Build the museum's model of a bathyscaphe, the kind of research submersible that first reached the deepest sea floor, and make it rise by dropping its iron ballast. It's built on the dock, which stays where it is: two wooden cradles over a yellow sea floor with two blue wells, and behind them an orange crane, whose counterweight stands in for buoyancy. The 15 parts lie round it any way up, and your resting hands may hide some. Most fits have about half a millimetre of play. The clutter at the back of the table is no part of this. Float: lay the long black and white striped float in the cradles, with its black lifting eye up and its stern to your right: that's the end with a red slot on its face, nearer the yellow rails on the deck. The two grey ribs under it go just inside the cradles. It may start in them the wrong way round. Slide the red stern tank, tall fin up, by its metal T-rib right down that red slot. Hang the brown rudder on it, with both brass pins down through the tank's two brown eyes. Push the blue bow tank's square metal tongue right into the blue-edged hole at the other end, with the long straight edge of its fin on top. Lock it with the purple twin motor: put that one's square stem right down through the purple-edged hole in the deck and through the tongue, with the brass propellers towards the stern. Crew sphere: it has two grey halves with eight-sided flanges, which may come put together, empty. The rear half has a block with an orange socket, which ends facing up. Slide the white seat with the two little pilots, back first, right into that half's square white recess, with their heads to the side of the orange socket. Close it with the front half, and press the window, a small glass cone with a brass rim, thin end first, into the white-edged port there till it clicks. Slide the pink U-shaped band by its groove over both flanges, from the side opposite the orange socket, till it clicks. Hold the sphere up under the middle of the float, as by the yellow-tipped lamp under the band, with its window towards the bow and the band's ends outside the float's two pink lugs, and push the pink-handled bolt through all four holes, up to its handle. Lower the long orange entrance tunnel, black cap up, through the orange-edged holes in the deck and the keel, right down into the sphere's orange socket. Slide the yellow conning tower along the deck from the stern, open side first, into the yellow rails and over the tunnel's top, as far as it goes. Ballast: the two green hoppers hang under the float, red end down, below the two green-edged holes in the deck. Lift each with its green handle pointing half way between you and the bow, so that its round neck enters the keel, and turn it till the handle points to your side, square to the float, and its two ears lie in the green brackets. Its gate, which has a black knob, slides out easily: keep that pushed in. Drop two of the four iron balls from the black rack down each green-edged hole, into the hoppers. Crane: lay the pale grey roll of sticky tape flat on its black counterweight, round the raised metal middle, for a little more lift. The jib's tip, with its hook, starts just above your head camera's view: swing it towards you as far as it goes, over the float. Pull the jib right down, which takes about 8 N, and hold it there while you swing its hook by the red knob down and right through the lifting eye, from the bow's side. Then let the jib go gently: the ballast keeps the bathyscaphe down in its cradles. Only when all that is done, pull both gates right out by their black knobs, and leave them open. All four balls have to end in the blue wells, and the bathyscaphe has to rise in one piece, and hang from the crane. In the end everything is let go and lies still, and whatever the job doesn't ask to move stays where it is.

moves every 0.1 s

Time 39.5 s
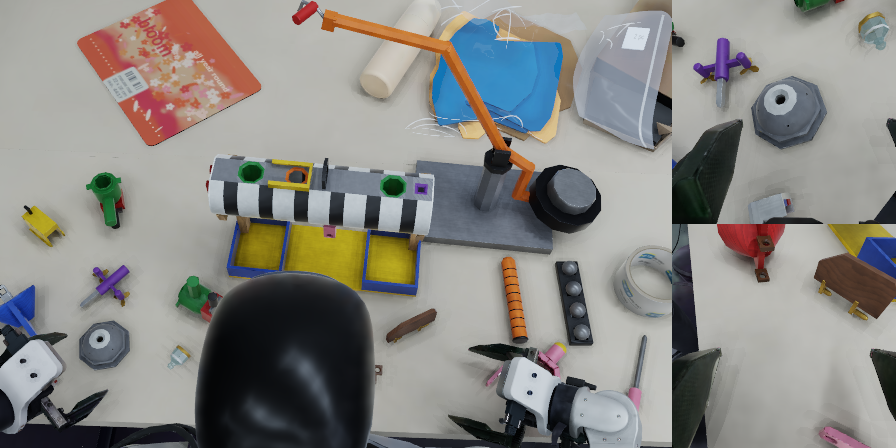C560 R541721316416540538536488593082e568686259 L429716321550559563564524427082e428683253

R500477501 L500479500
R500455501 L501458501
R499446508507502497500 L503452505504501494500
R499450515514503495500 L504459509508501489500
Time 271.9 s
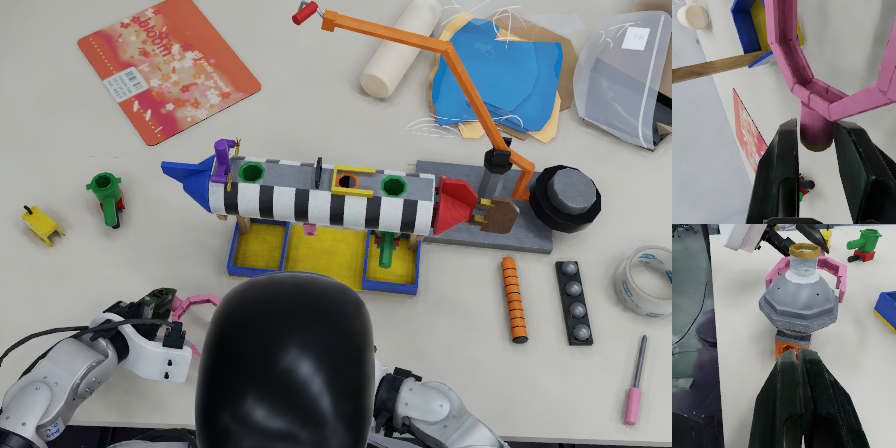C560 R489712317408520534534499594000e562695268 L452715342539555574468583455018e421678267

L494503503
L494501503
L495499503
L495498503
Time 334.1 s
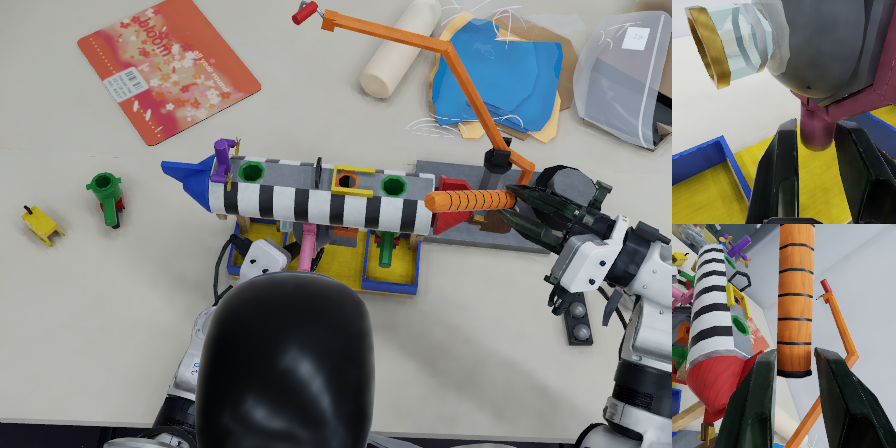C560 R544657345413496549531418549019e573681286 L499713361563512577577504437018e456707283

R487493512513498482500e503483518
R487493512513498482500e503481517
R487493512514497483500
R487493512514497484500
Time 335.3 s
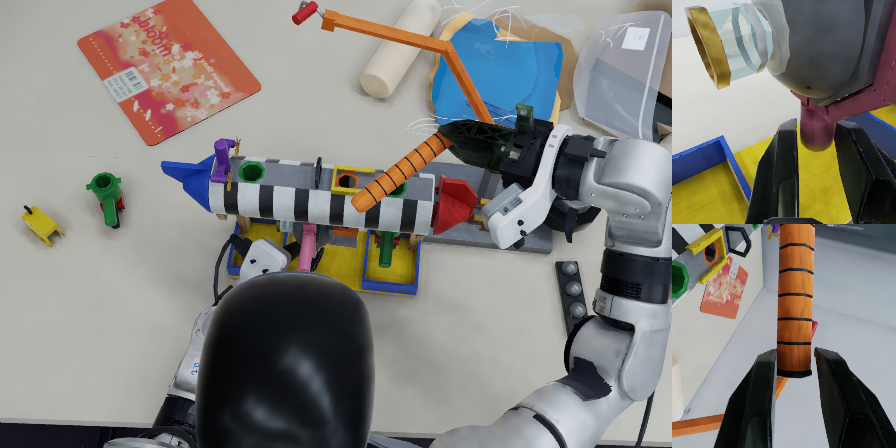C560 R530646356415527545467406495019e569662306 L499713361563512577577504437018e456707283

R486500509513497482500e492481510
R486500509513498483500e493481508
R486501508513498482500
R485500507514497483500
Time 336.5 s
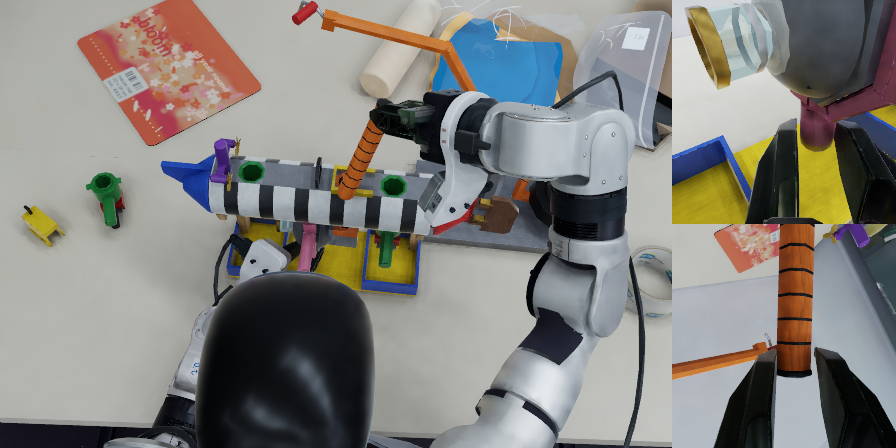C560 R515643362434549557425459449019e558649315 L499713361563512577577504437018e456707283

R486499502515497483500
R491500502510498488500
R492500502509499490500
R491500501509499490500e497495500
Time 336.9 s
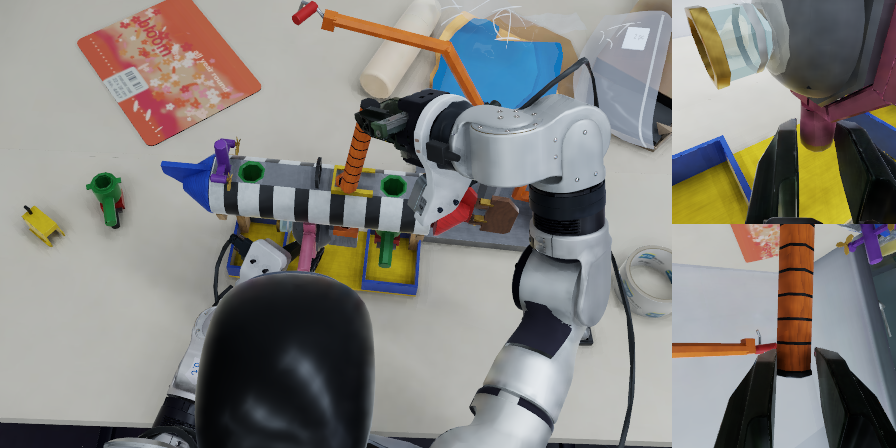C560 R513643363440551561422475443019e555648317 L499713361563512577577504437018e456707283

R489499501510498489500e497493500
R493500502506499493500
R493501502506499493500
R491501500507498492500
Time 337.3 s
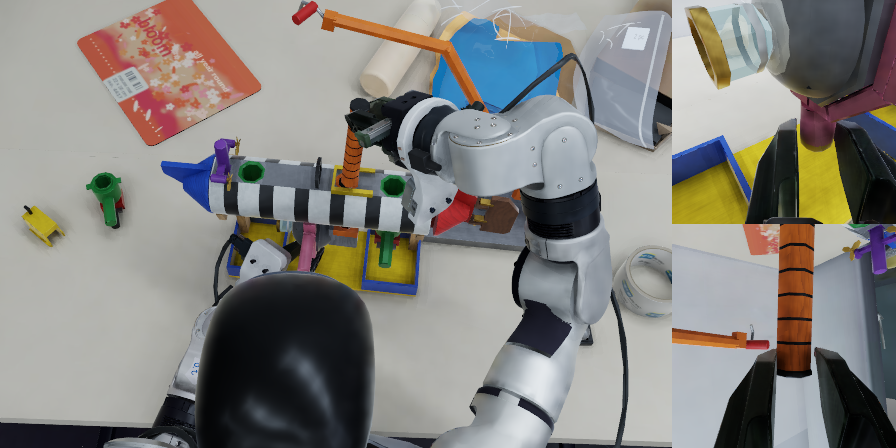C560 R510642363444551565421490439019e555646317 L499713361563512577577504437018e456707283

R490500500509498490500
R493499501506499493500e500494499
R496499502503500496500e502494497
R498499503
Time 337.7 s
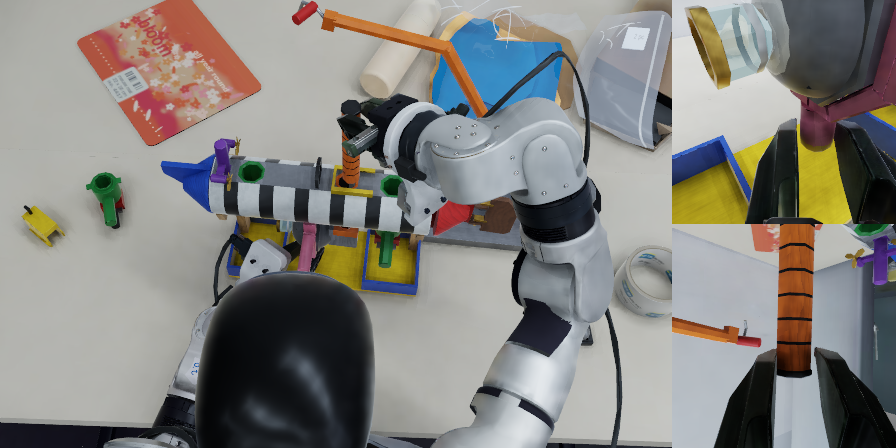C560 R508643363446552567422500437019e554645317 L499713361563512577577504437018e456707283

R497500502
R499498501
R499498501
R499498501
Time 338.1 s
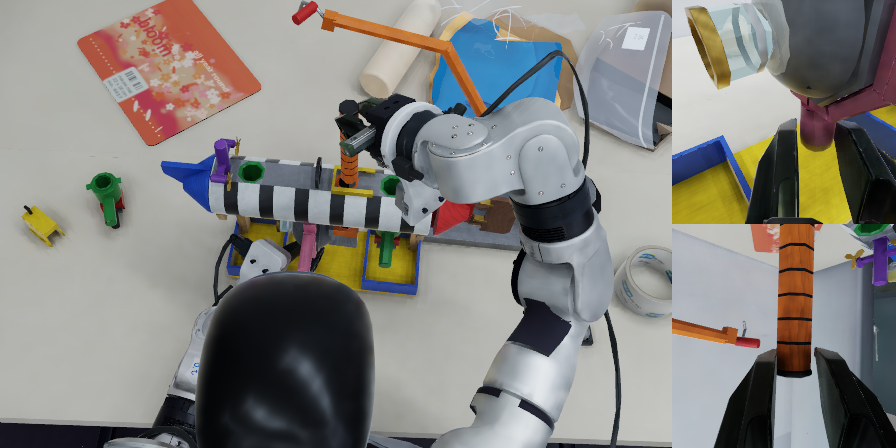C560 R508643363446552567422500437019e554645317 L499713361563512577577504437018e456707283

hold
hold
hold
hold
R500499499502501501500
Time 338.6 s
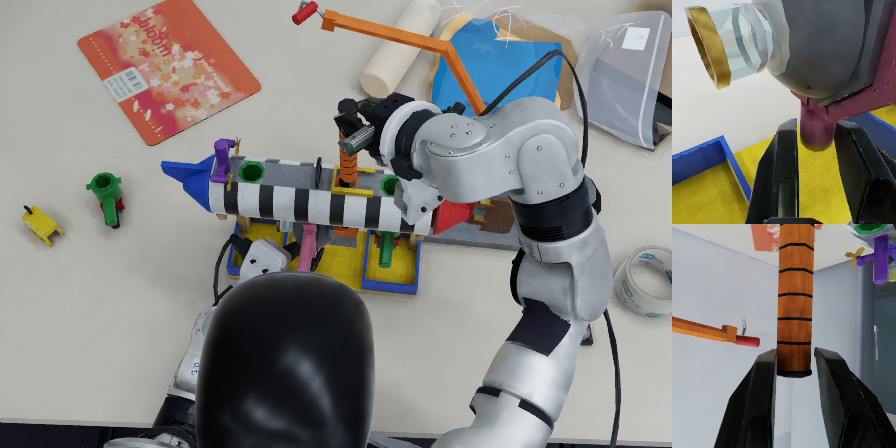C560 R508642363446552567422500437019e554645317 L499713361563512577577504437018e456707283

R501497497504501502500
R501498497503501502500
R501497497
hold
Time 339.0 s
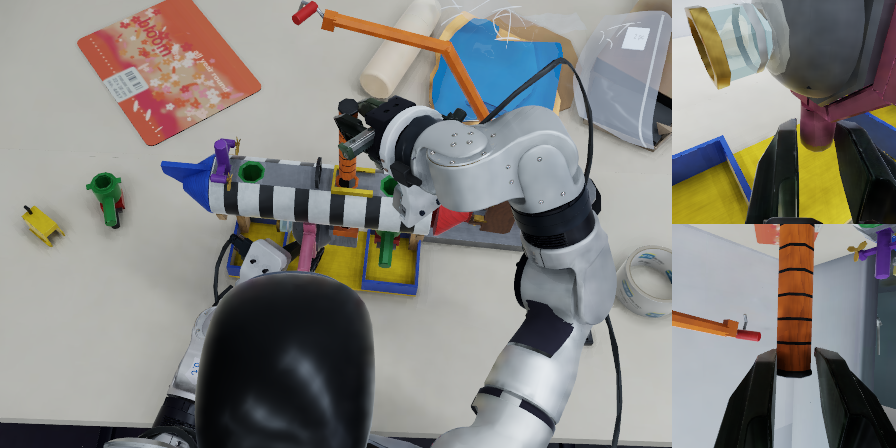C560 R508642362447549569421501438019e555646316 L499713361563512577577504437018e456707283

hold
hold
hold
hold
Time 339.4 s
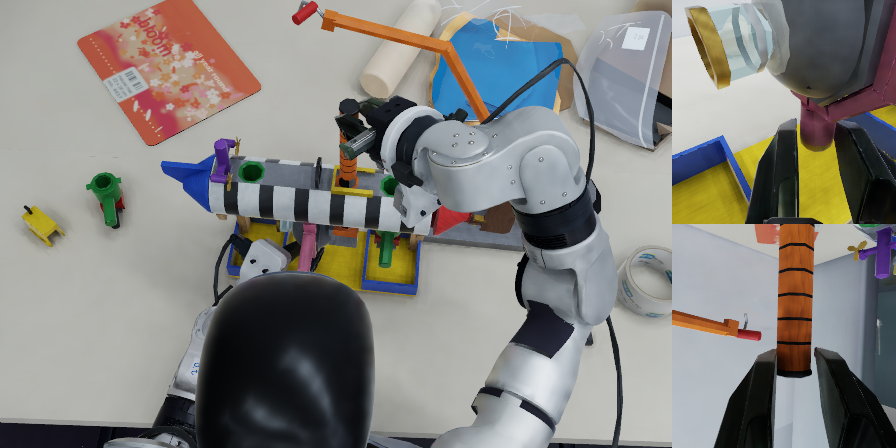C560 R508641362447548569421501438019e555646316 L499713361563512577577504437018e456707283

hold
R500502500
R500503500
R500504500
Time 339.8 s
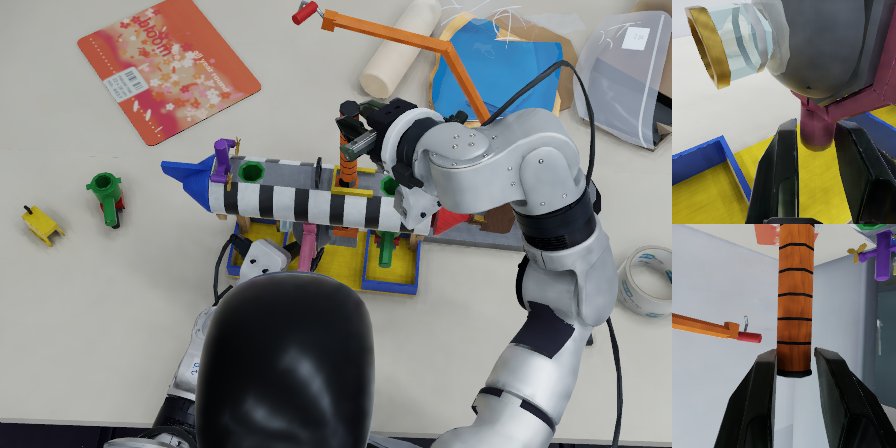C560 R508642362447549569421501438019e556647316 L499713361563512577577504437018e456707283

R499504500
R499504500
R499504500e507498495
R499504501e508497494
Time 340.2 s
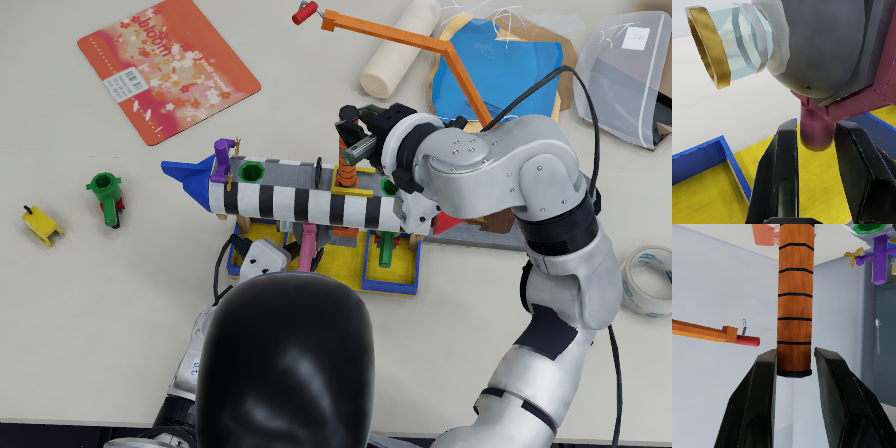C560 R508643362446548569421500438019e557647316 L499713361563512577577504437018e456707283

R500504502
R497504501
R500503501
R500504501
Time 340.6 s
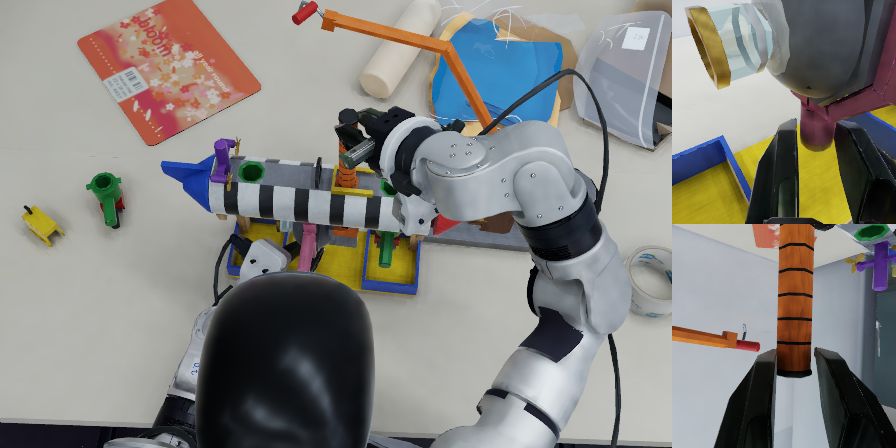C560 R508645362446549569421500438019e558647315 L499713361563512577577504437018e456707283

R500503501
R500503500e505499496
R500503500e506498495
R500506501
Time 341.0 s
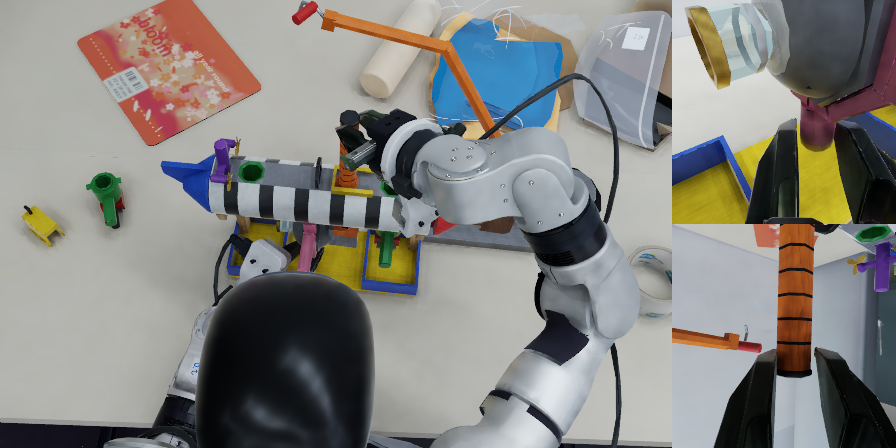C560 R508646362446548569421500439019e560647314 L499713361563512577577504437018e456707283

R499509501
R499508500
R500507500
R500507500
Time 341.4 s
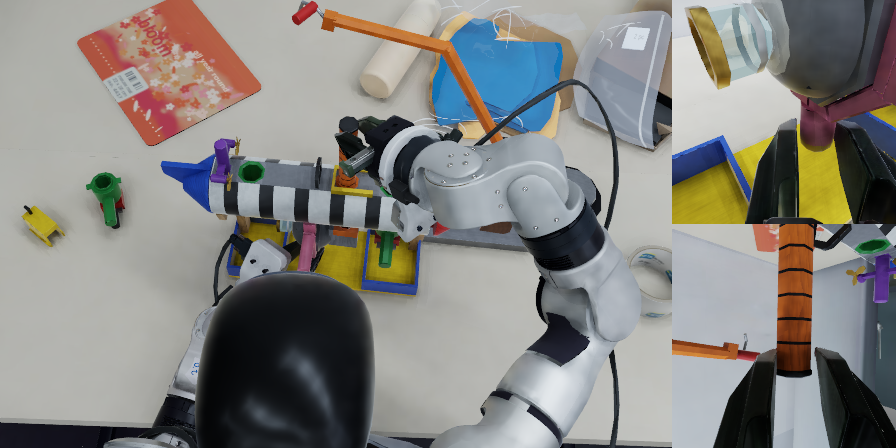C560 R508649362447549569421500439019e560649314 L499713361563512577577504437018e456707283

R500506500
R500505500
R500506500
R500505501
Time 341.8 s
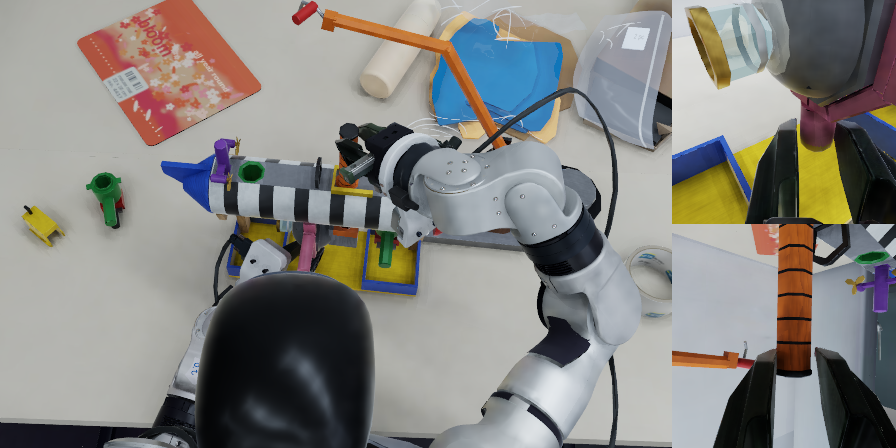C560 R508651362447549569421500439019e561651313 L499713361563512577577504437018e456707283

R499505501
R499506501
R499505500
R500505500
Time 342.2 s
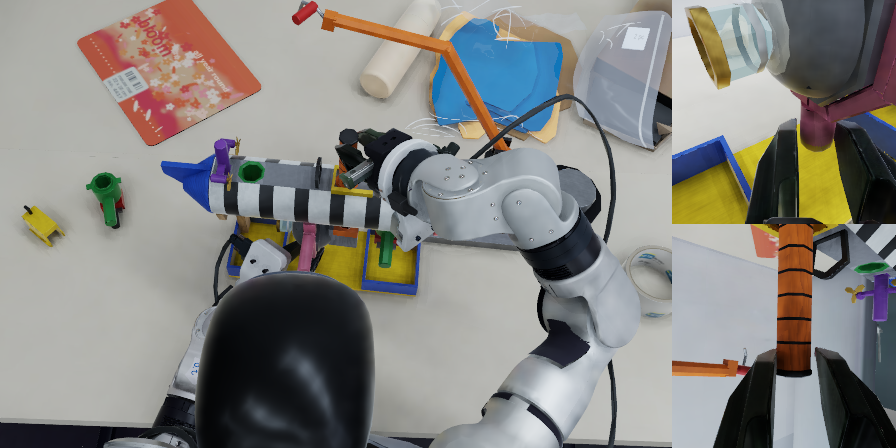C560 R508653362447549569421500439019e561652313 L499713361563512577577504437018e456707283

R500506501
R500505501
R499505500
R499506500
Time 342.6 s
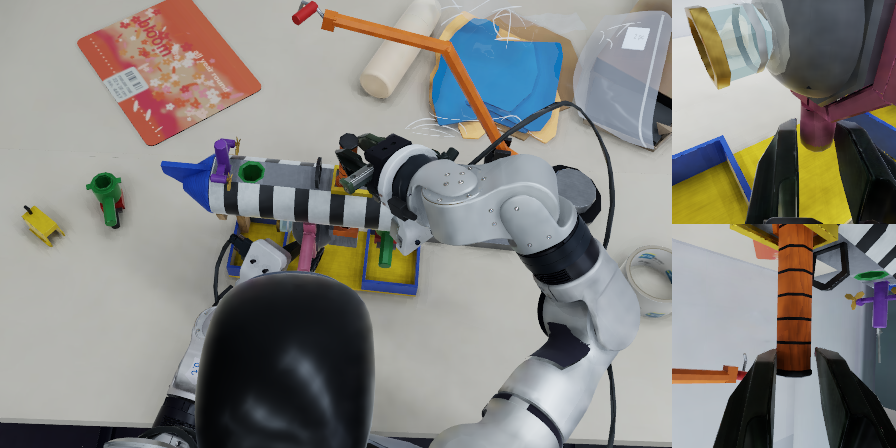C560 R508655362447549569421500439019e562654313 L499713361563512577577504437018e456707283

R500506500
R500506501
R499506501
R499506500
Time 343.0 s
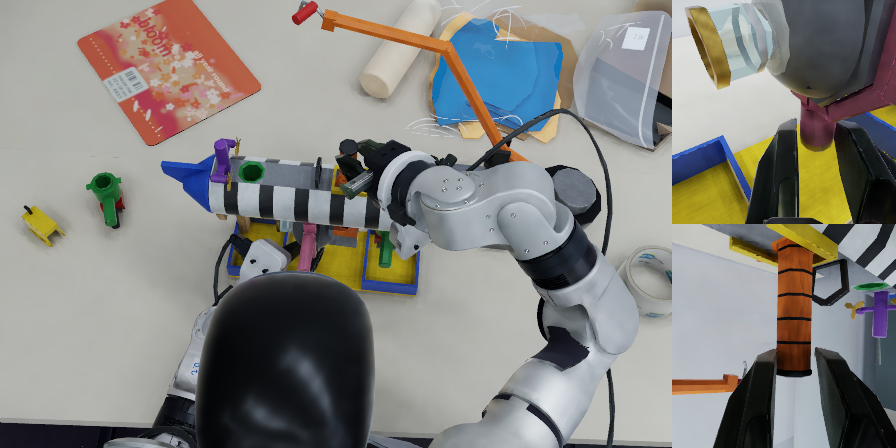C560 R508658362447549569421500439019e562656313 L499713361563512577577504437018e456707283

R500502500
hold
hold
hold
R500501500
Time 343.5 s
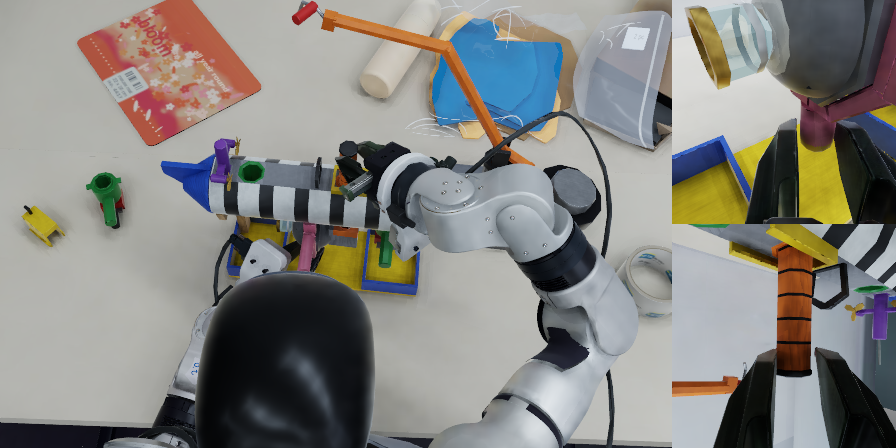C560 R508658362447549569421500439019e562657313 L499713361563512577577504437018e456707283

R500502500
R499503500
R500504501
R500504501
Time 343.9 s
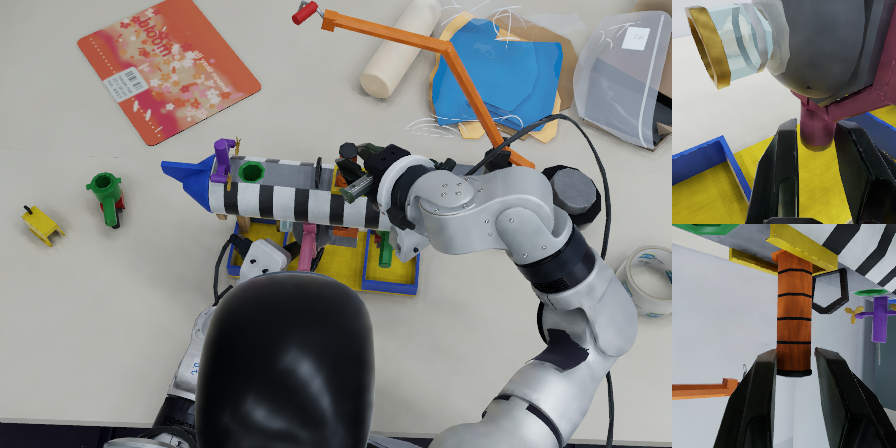C560 R508659362447549569421500439019e562657313 L499713361563512577577504437018e456707283

R500504500
R499503500
R499503500
R500504501
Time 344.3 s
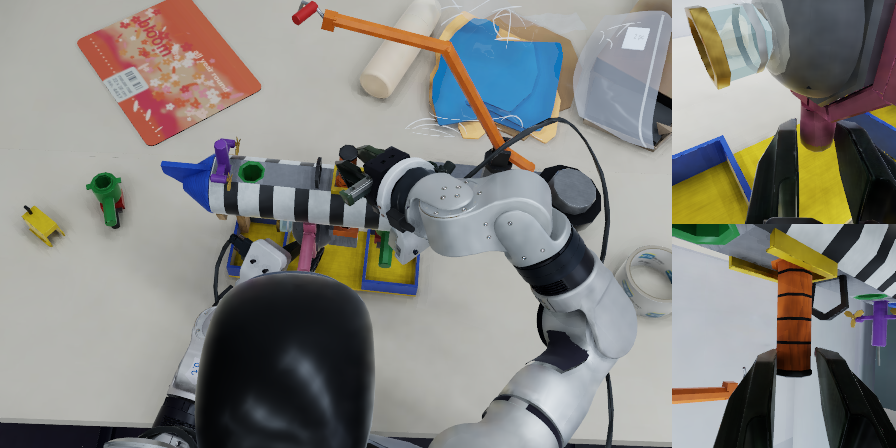C560 R508660362447549569421500439019e563658313 L499713361563512577577504437018e456707283

R500504500
R500504500
R500504500
R500506500
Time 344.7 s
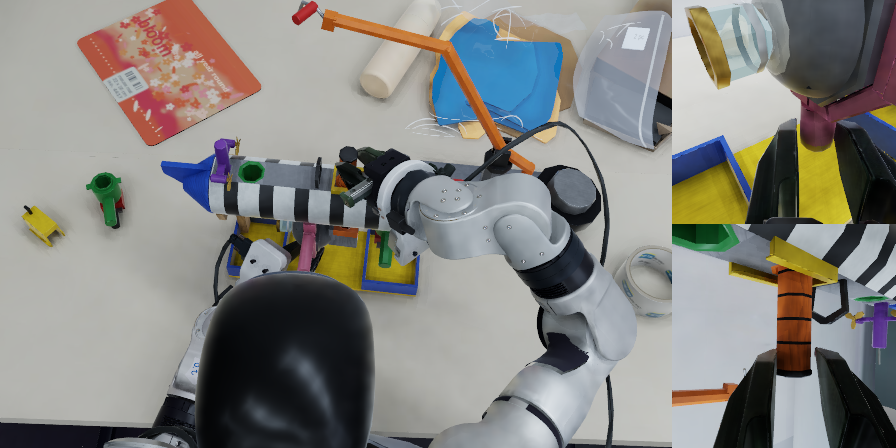C560 R508661362446548569421500439019e563659312 L499713361563512577577504437018e456707283

R500509500
R500510500
R500500500500500500500
R500500500
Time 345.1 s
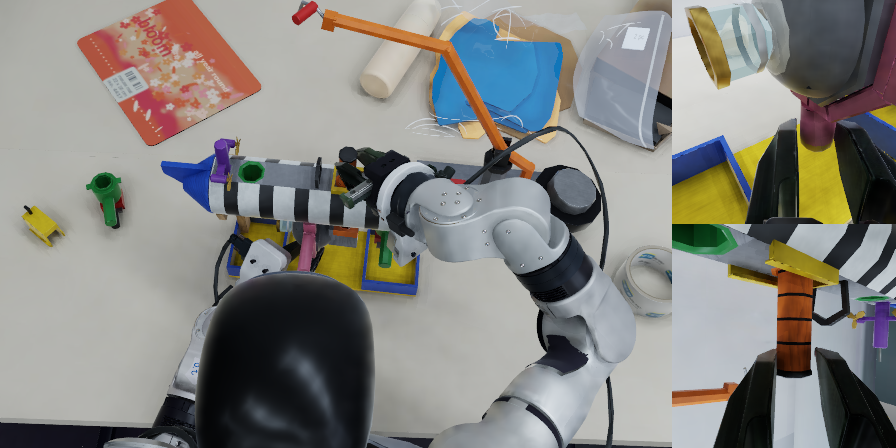C560 R508661362446547570421500439019e563660312 L499713361563512577577504437018e456707283

hold
hold
hold
R500498500
R500496500
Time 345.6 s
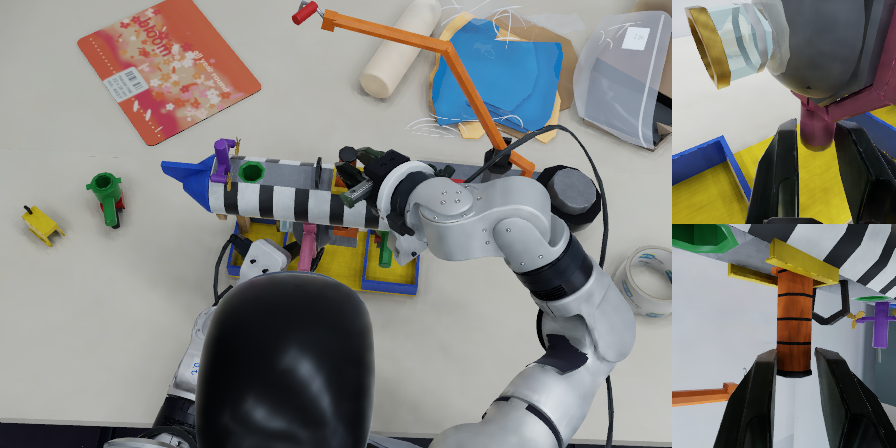C560 R508661362446547570421500439019e563660312 L499713361563512577577504437018e456707283

R500494500
R500493500499499499500
R500493500
R500494501
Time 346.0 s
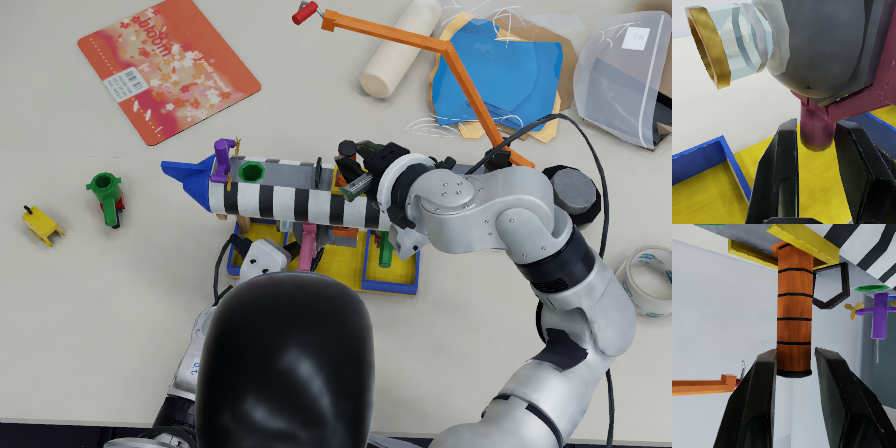C560 R508658362446547569422501438019e562657313 L499713361563512577577504437018e456707283

R500497501
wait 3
R501500500
R501501500
R501502500
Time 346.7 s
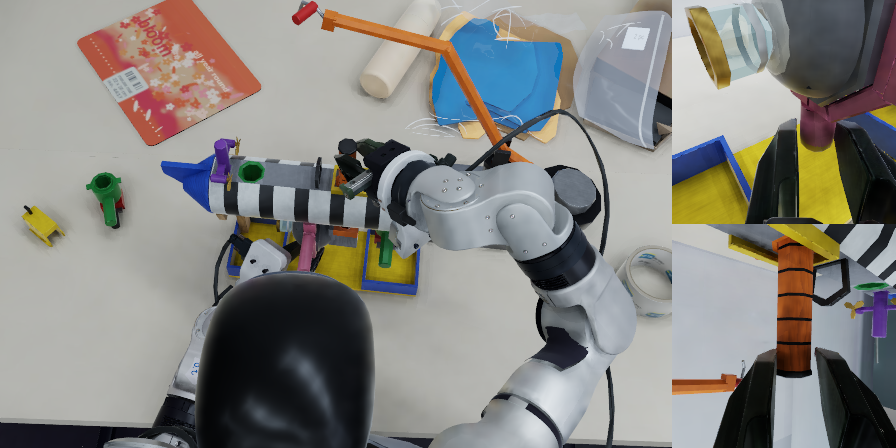C560 R508658362446548569422500438019e562657313 L499713361563512577577504437018e456707283

R501504500
R501504500
R501504500
R501504500
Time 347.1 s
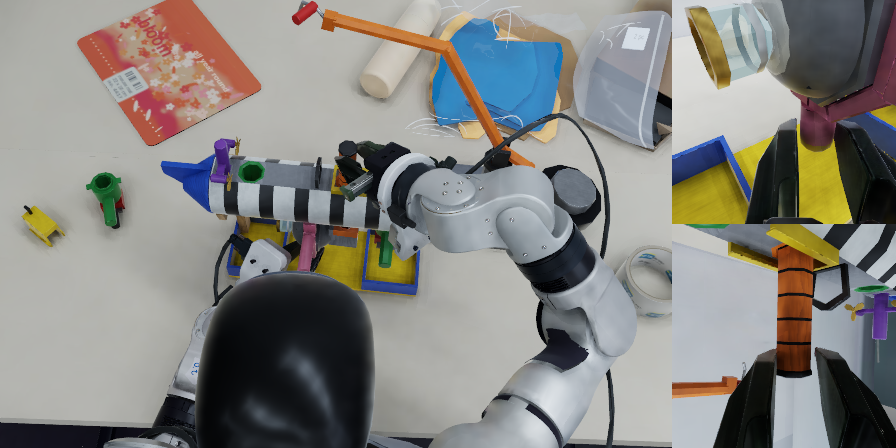C560 R508659362446548569421500438019e562658313 L499713361563512577577504437018e456707283

R501505500
R501506500
R500506500
R500506500
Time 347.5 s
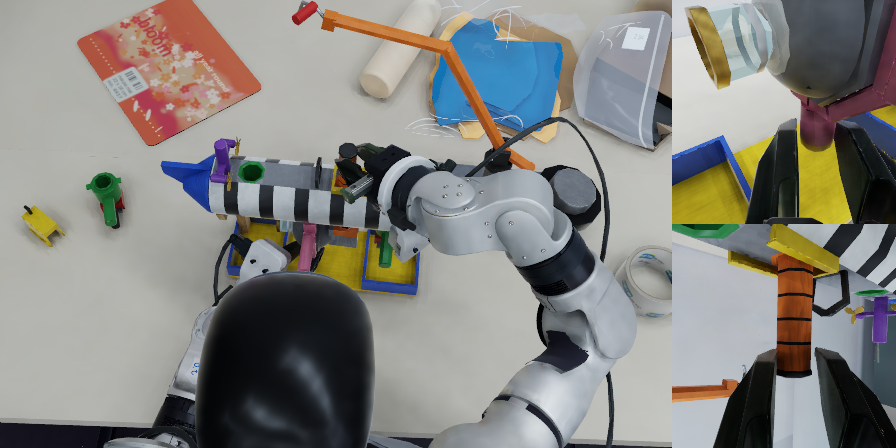C560 R508660362446548569421500438019e563658313 L499713361563512577577504437018e456707283

R500506500
R501506500
R500505500
R501507500
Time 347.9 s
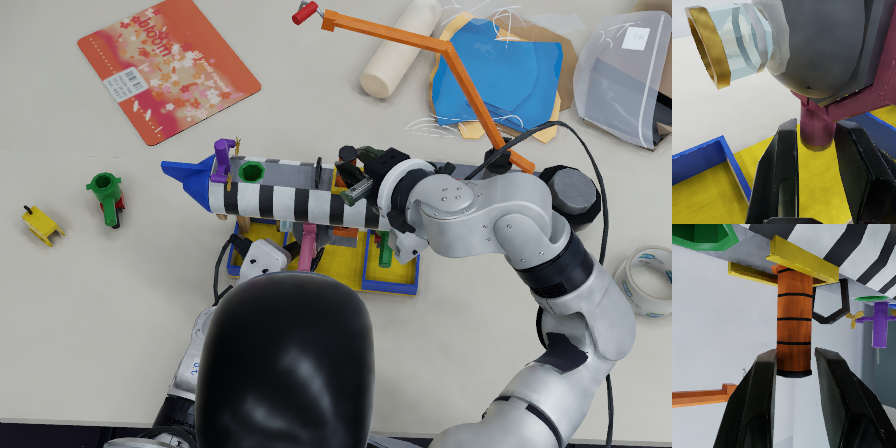C560 R508661362446548569421500438019e563660312 L499713361563512577577504437018e456707283

R501509500
R500508500
R500510500
R501512500
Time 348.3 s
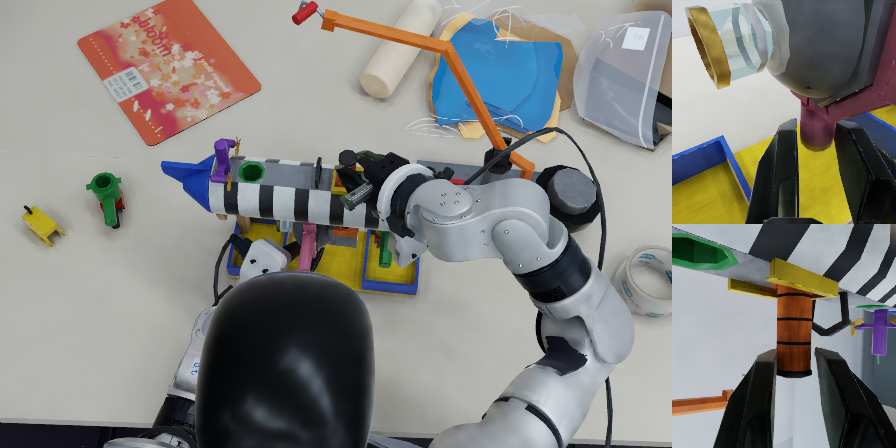C560 R508663362445548569421500438019e563661312 L499713361563512577577504437018e456707283

R501509500
R501507500
R501507500
R501507500
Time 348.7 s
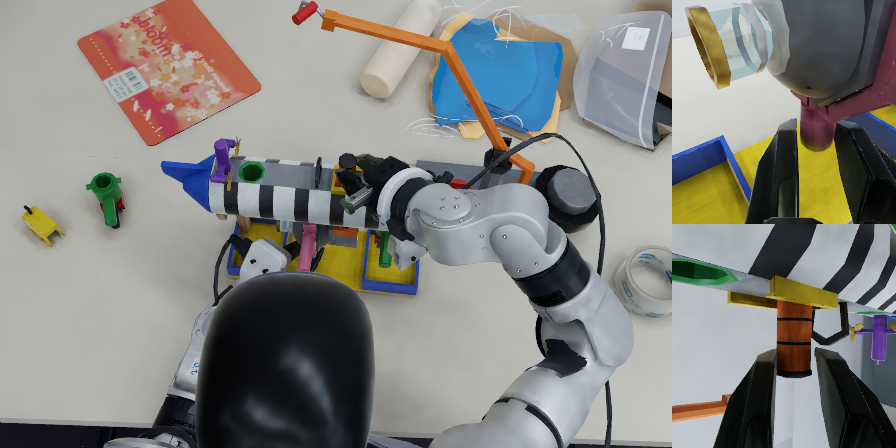C560 R508665362445547569422500438019e563662312 L499713361563512577577504437018e456707283

R501507500
R501507500
R501506500
R501506500
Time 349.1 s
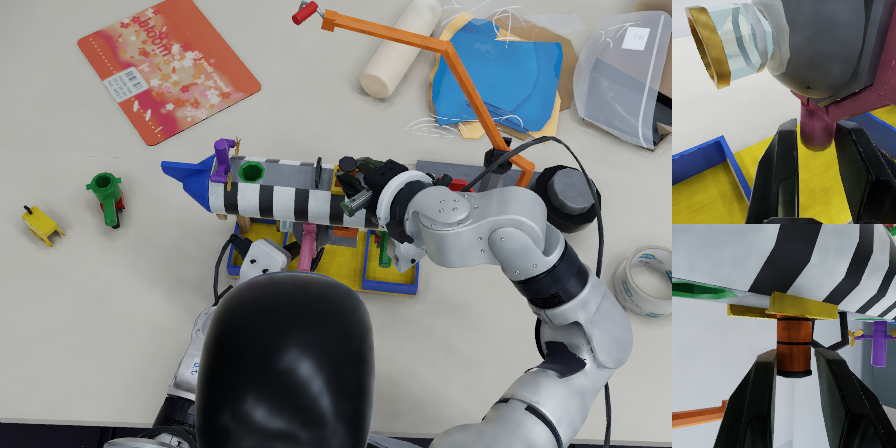C560 R508666362445548569422500438019e563663311 L499713361563512577577504437018e456707283

R501506500
R501506500
R501505500
R501505500
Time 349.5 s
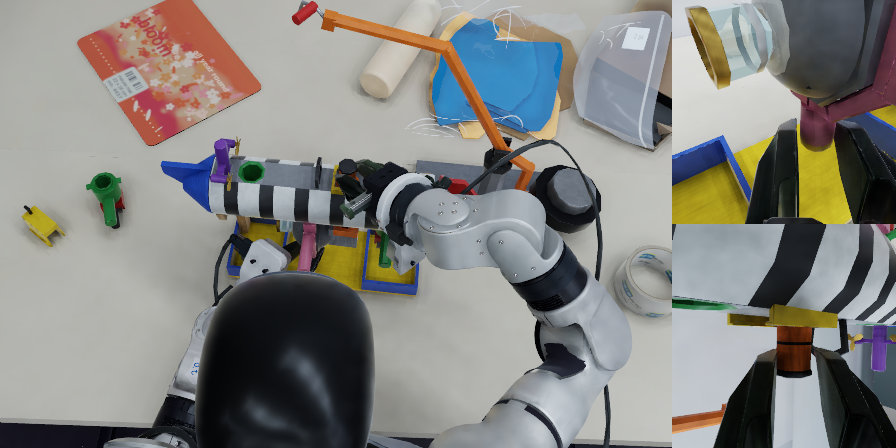C560 R508667362445548569422500438019e563664311 L499713361563512577577504437018e456707283

R501506500
R501505500
R501503500
R501502500
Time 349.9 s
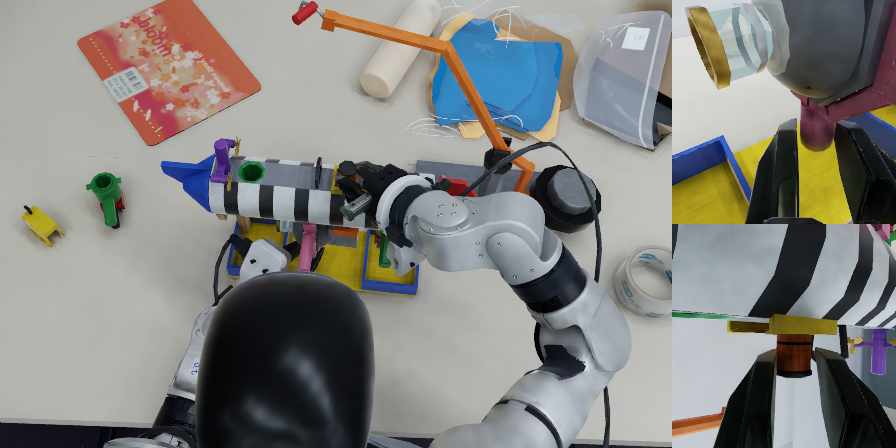C560 R508668362445548569422500438019e563665311 L499713361563512577577504437018e456707283

R501502500
hold
hold
hold
hold
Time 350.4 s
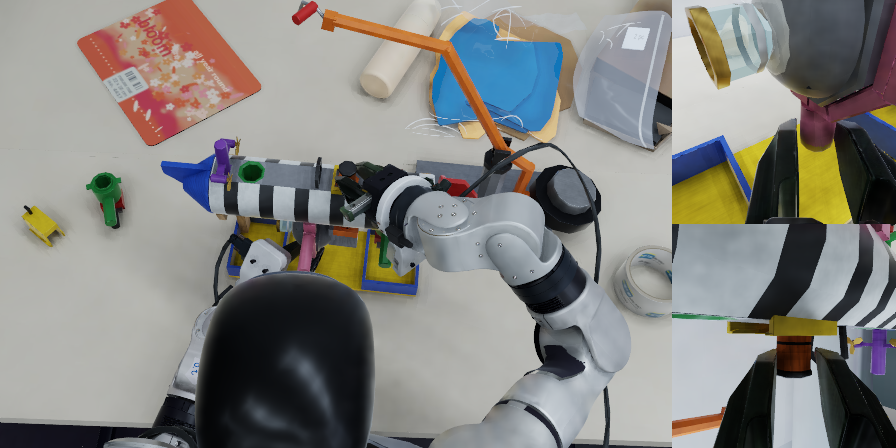C560 R508668362445548569422500438019e563665311 L499713361563512577577504437018e456707283

R500501499500500500514
R500501499500500500513
R500499500501501501509
R499496501
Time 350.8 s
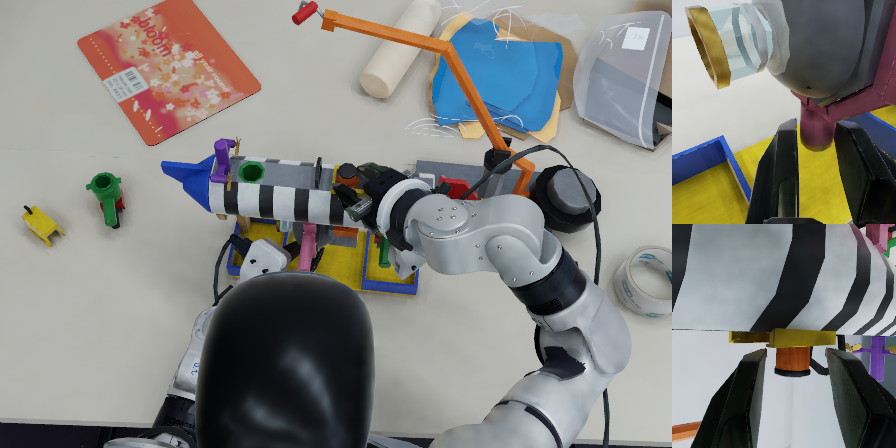C560 R508669362446549569422501438031e563665311 L499713361563512577577504437018e456707283

R499497501
R499498501
R499498500
hold
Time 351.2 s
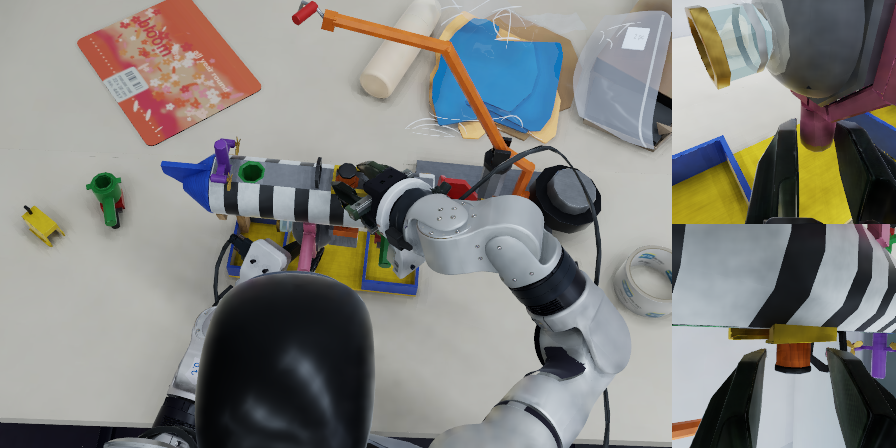C560 R508669362446548569421500438032e563666311 L499713361563512577577504437018e456707283

hold
hold
hold
L500500500500500500514
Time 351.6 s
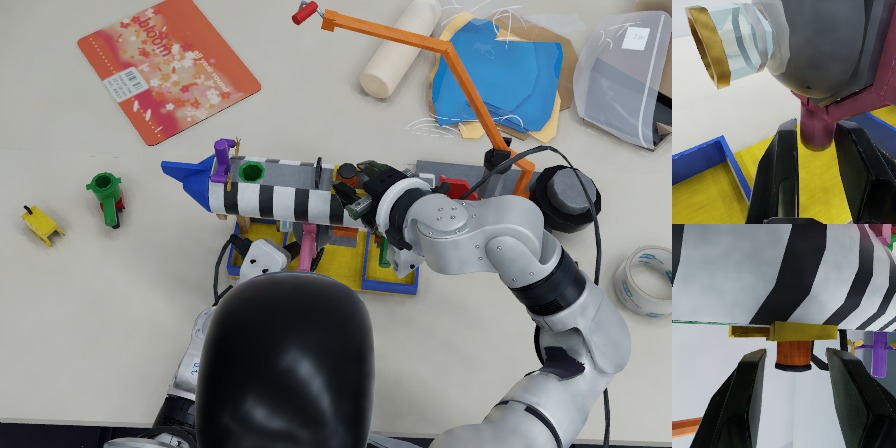C560 R508668362446548570421500439032e563666311 L499712361563511577577504437021e456707283

L500500500500500500506
hold
L499503499
L499503499
